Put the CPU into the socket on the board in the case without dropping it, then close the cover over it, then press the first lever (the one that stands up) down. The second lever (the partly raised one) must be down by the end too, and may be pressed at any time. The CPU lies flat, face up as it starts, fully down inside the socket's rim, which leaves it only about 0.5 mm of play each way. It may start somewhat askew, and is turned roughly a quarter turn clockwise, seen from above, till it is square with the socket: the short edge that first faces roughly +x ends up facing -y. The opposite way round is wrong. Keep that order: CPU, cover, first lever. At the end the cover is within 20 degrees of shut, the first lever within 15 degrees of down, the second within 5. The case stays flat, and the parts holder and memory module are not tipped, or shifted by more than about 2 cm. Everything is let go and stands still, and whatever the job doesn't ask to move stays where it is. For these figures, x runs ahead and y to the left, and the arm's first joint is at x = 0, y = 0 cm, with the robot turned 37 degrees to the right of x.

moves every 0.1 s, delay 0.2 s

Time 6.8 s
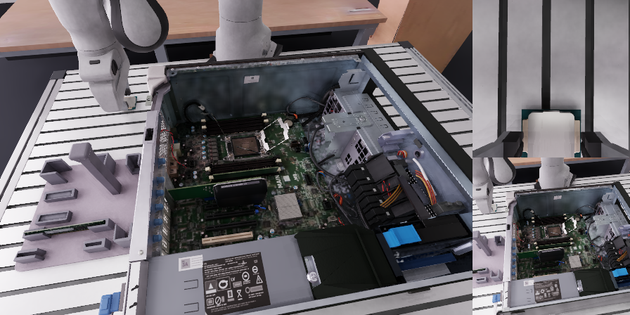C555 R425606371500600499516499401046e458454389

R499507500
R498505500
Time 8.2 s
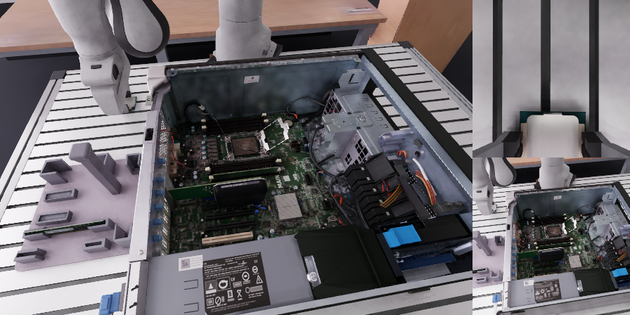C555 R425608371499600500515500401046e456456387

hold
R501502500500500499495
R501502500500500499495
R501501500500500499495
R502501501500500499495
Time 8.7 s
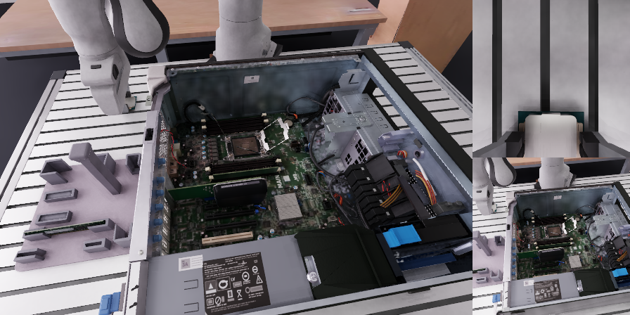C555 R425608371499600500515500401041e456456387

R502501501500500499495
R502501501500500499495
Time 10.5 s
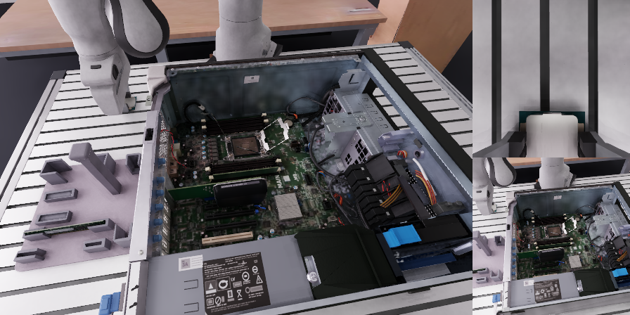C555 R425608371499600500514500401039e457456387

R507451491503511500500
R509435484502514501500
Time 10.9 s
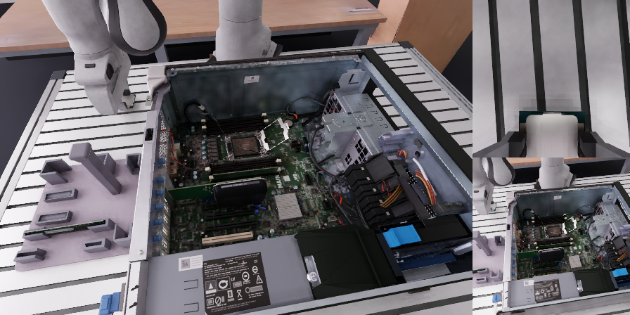C555 R424604370500600504506504400039e463453385

R529418477499518500500
R535420477498520500500
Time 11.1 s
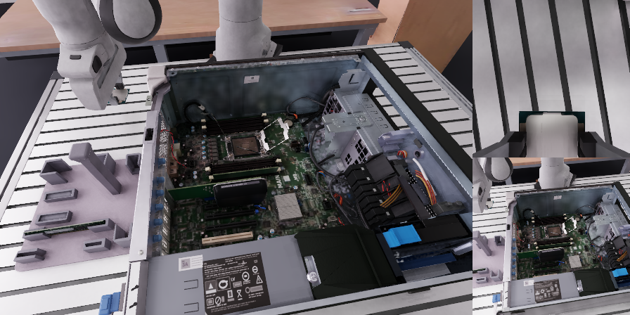C555 R424596366499600506497506400039e471447387

R539422477497520500500
R544427476497521500500
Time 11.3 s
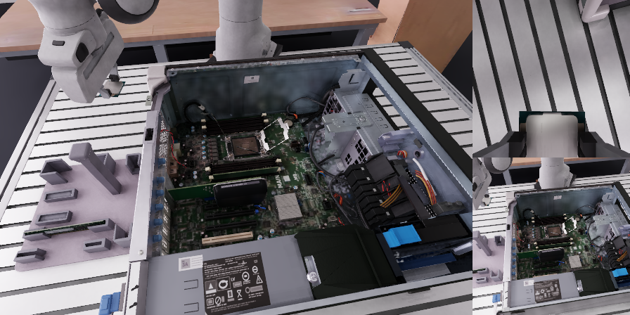C555 R427586361500600507487507401039e481442394

R549432475497522500500
R550443478498520500500
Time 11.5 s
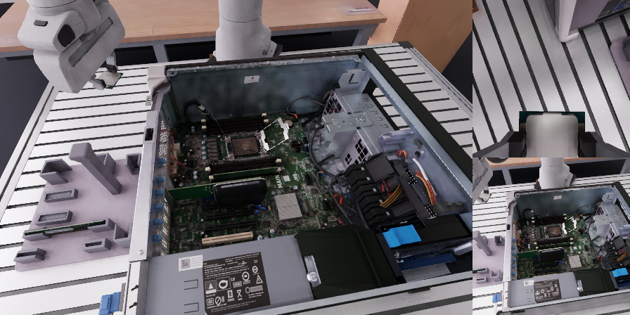C555 R431576356501600506476506403039e489439402

R550453481498519499500
R547462485498517499500
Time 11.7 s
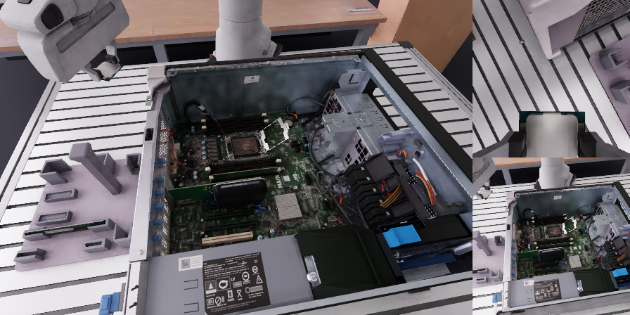C555 R436568351501600505465505406039e496437409

R547469487498517499500
R547474488499518499500
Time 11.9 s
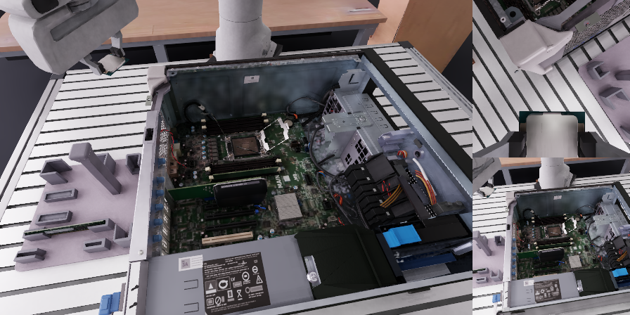C555 R442562346502600504456505410039e501437414

R548477489499518499500
R549481490499518499500
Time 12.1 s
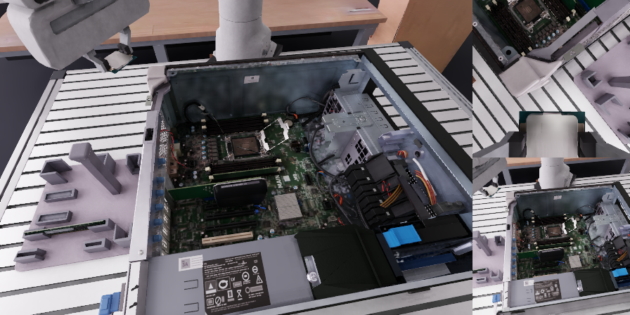C555 R448558342503600503449504414039e504437417

R550485491500518500500
R549488492500517500500
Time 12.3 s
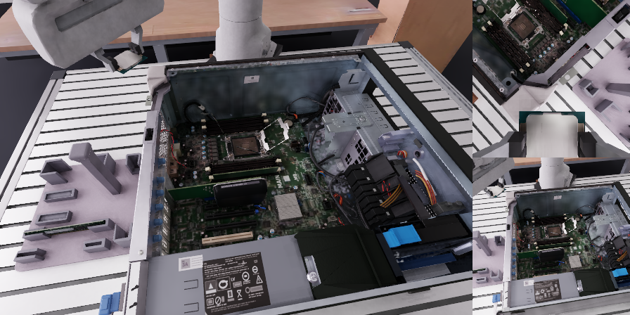C555 R455556339504600503441504420039e506437418

R549493494501518500500
R549497496501518500500
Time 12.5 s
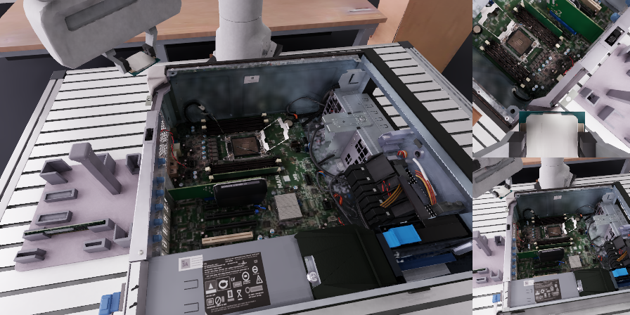C555 R462555335505600502434505425039e508438420

R547500497501518500500
R546504498501518500500
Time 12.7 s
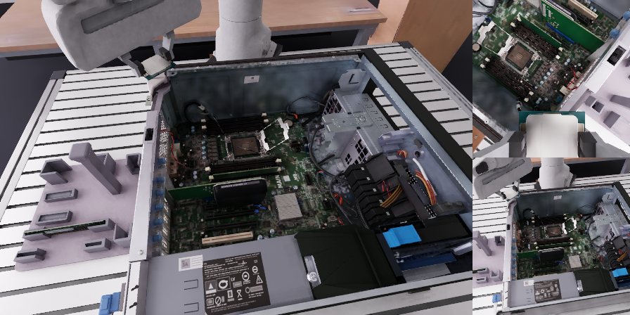C555 R469555332505600502427505432039e510438420

R545508499501518501500
R541511499501517501500
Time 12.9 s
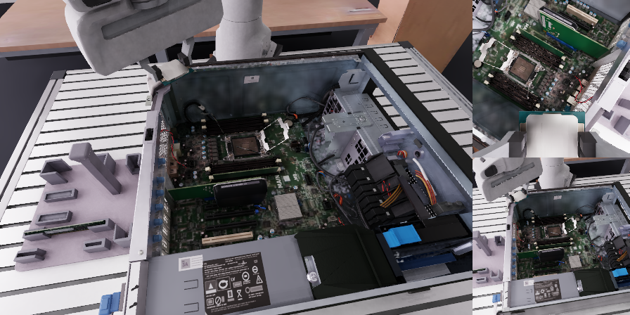C555 R476556330506600503421507439039e511438419

R538518499501517501500
R536524499501518501500
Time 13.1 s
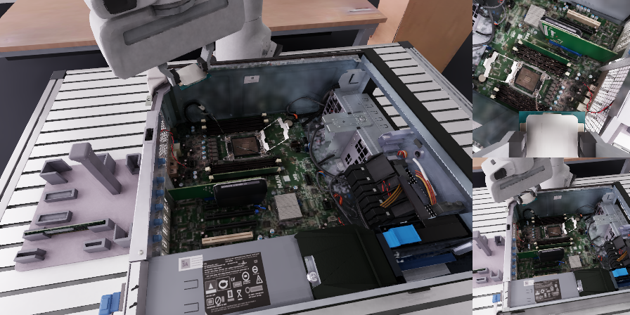C555 R483557329507600503416508447039e512438419

R531524500501516501500
R529529502501516501500
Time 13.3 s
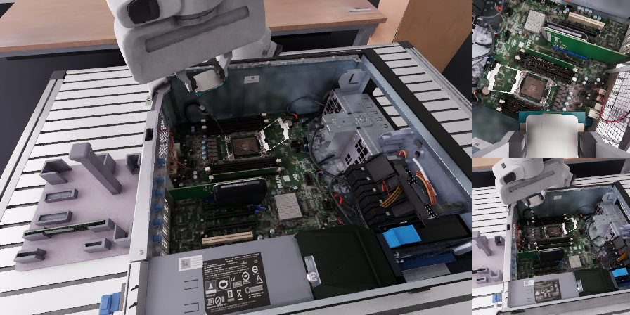C555 R490560328507600503411508454039e512438417

R527533503501516500500
R521529504501513500500
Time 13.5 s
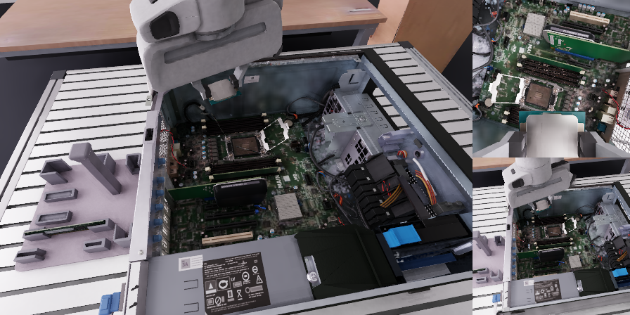C555 R495564327508600504408508462039e511438414

R518534505502512500500
R516537505502512501500
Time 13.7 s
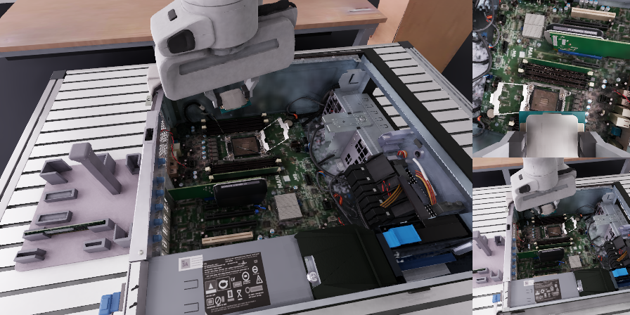C555 R499568327508600504405509469039e510437409

R511531505501509501500
R507534507501508500500
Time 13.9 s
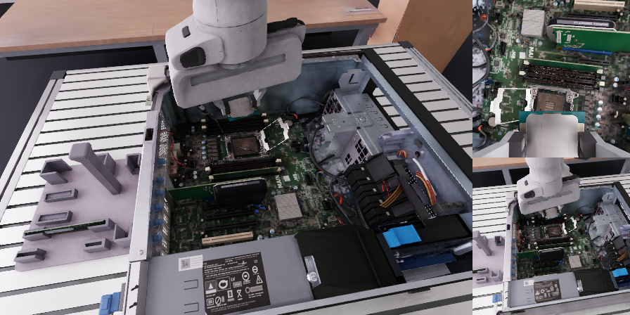C555 R503573327509600505404510475039e509438403

R502534507501506500500
R499528506501505501500
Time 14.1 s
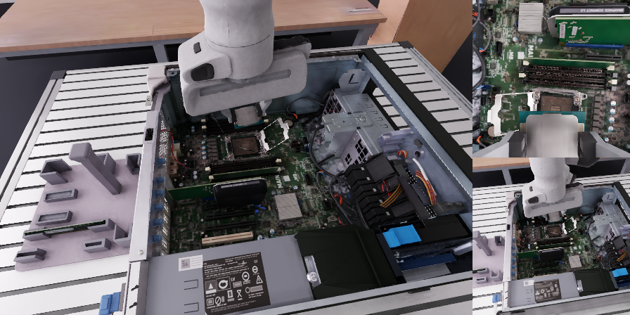C555 R505579328509599505402510481039e506438397

R497527506501503501500
R495523504
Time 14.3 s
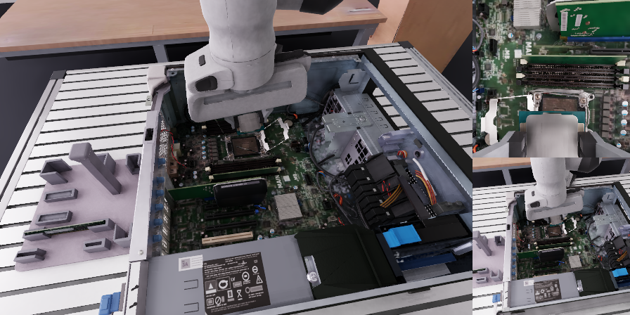C555 R506584328510599506402511484039e504440391

R493520503
R492516501
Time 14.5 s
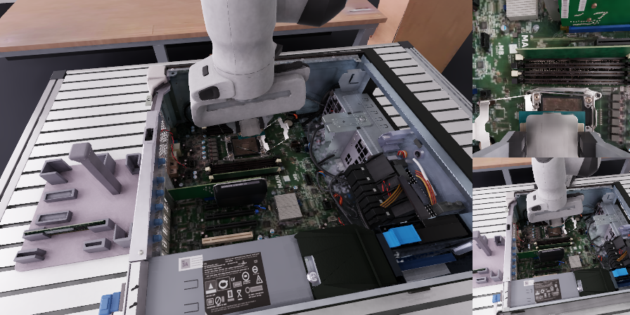C555 R507588329511599506402511487039e502441386

R492510500
R493507499
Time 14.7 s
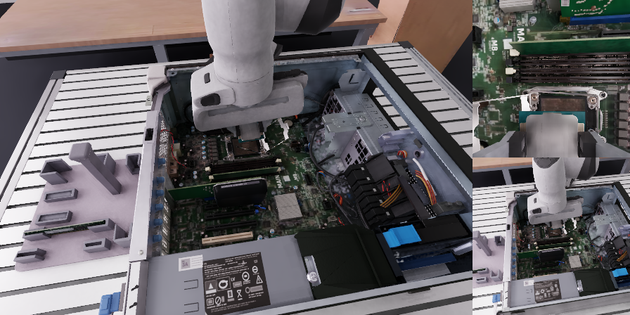C555 R507591330511599507401511487039e500443381

R494505499
R495505499
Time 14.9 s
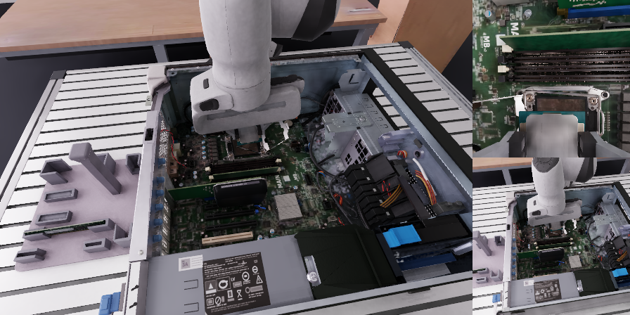C555 R506594330511599507401512488039e498444378

R496505499499498502500
R496506499499498502500
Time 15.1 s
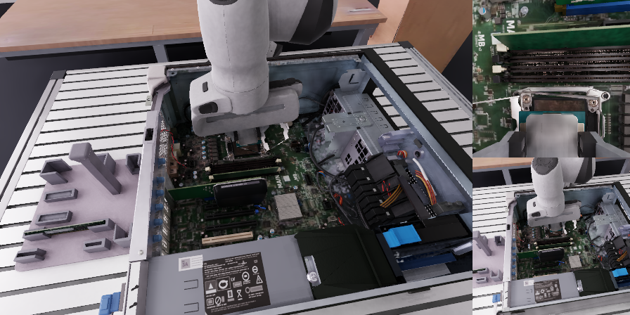C555 R506595330511599507401512488039e497445376

R497505499499498502500
R497502499
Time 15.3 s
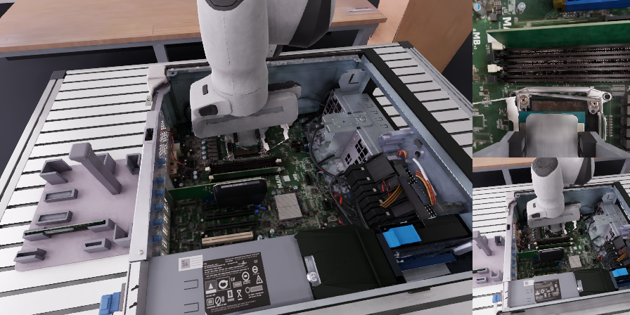C555 R506597330511599507401512488039e496446375

R497498499
R496496498
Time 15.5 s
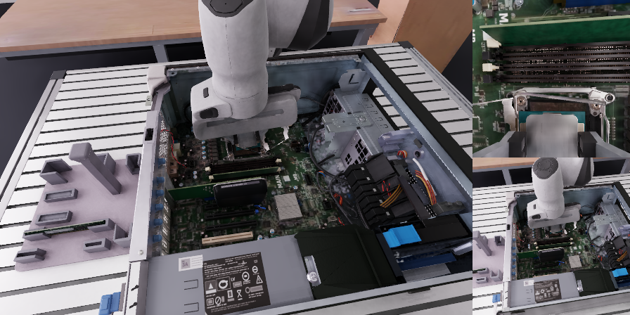C555 R506598330511599508401511488039e496447373

R496494498498498502500
R496494499
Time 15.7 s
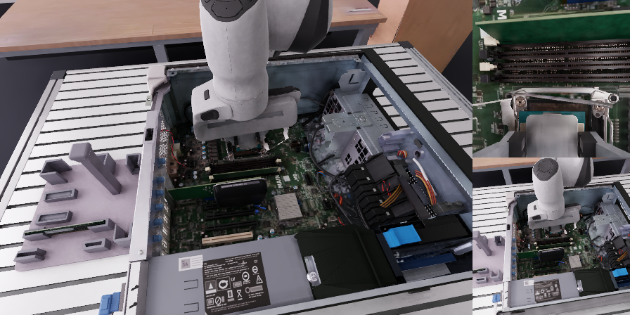C555 R506599330510599508401511488039e496447372

R497495500
R498495501
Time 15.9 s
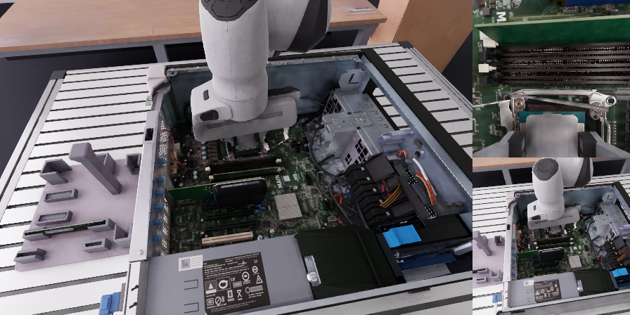C555 R506599330510599507401511487039e496447372

R499495501
R499496502
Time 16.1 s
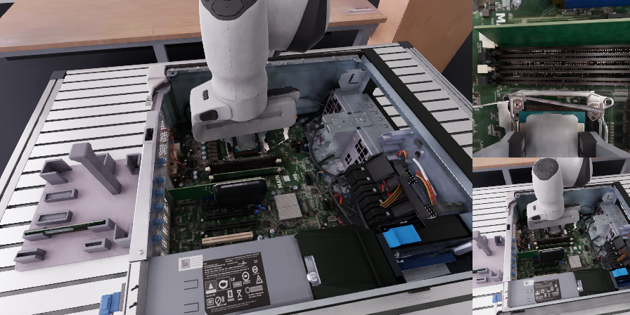C555 R505599329509599507401510486039e496447372

R499497504
R499499504
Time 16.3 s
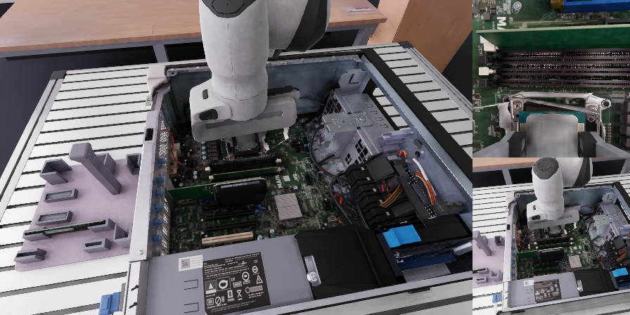C555 R505598329509599506401510486039e496447373

R500500503
hold
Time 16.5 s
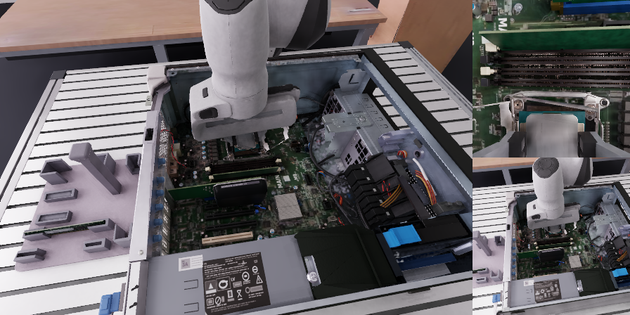C555 R505597329509599506401509486039e496447373

hold
hold
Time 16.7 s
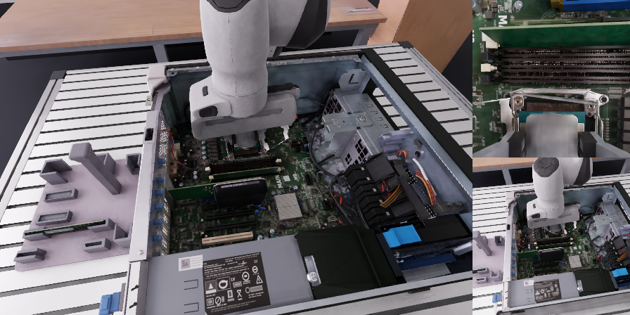C555 R505597330509599506401509486039e497446374

hold
R501503500
R501506501
R502508501501501499500
R502510501
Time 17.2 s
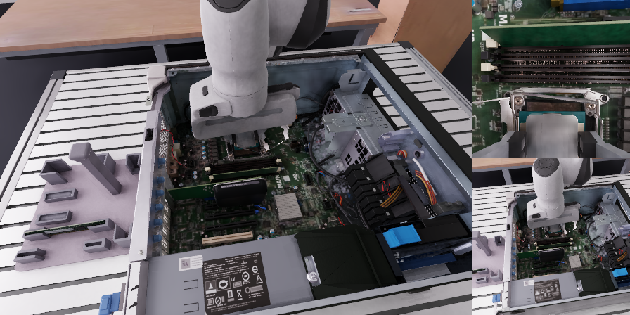C555 R505597330508599506401509486039e497446374

R501511501
R501512500
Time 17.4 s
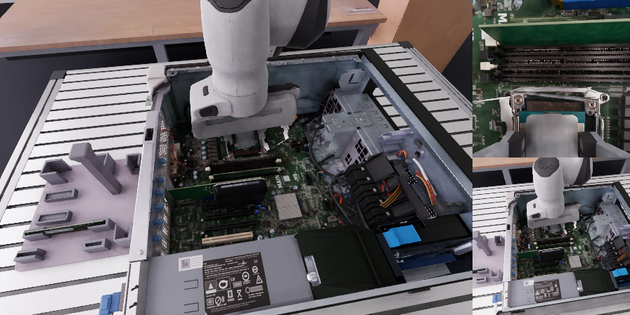C555 R505598330508599506401509486039e497447374

R501512499
R502511497
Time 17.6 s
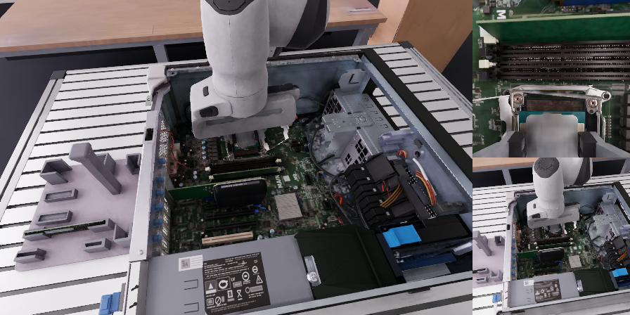C555 R505598331509599507401509487039e497447373

R502509497
R502508496
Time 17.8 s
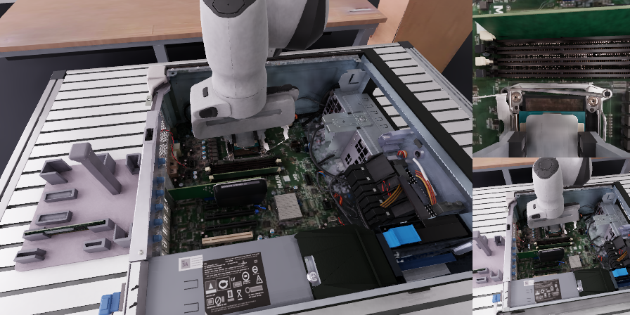C555 R505599331509599507401510487039e496447373

R502507495
R501507495
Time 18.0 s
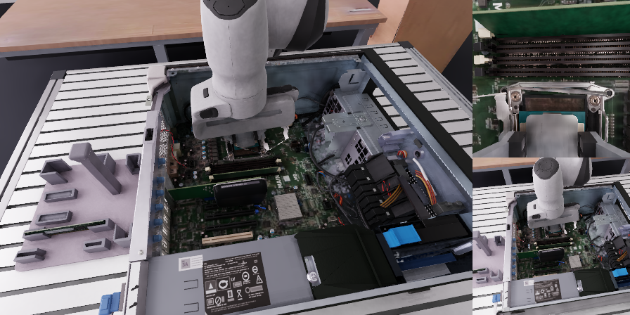C555 R505599332509599508401510487039e496447372

R501507496
R501505497
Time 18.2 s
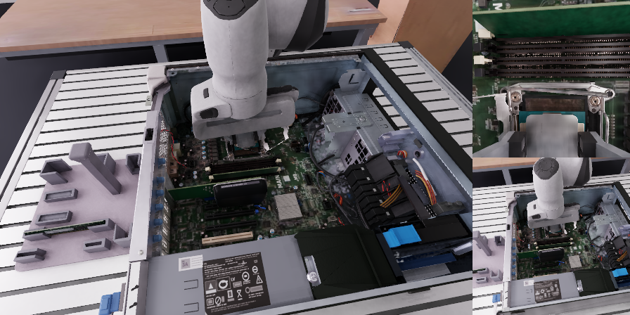C555 R505599331509599507401510487039e496448372

R501503498
hold
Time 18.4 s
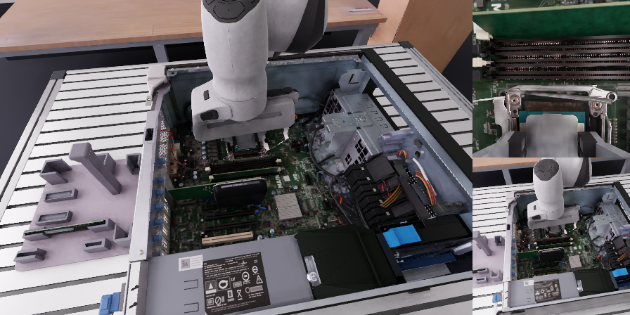C555 R505600331509599507401510487039e496448370

hold
hold
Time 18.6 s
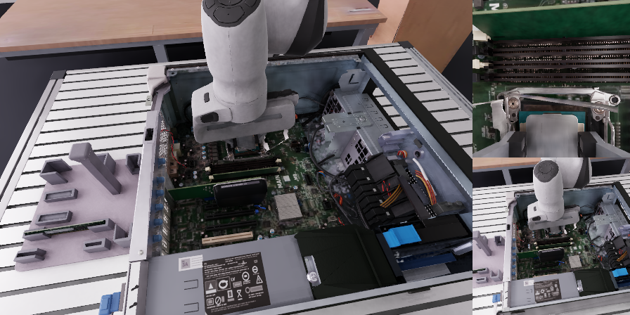C555 R505601330509599507401510487039e496449369

hold
hold
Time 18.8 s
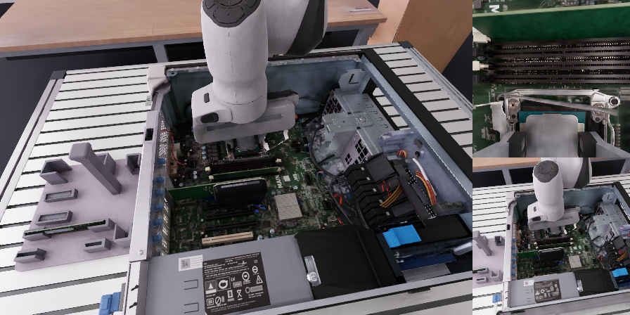C555 R505601330509599507401510487039e496449369

R499500499
R498501496
R497501495500501502500
R496501495
R497502496500501503500
R498502497500501503500
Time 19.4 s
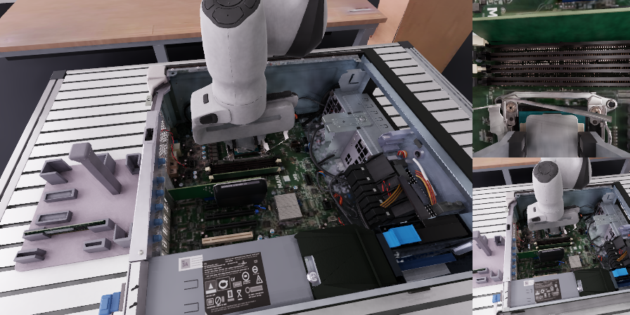C555 R505601329509599506401510487039e496449369

R498501497
R498501497
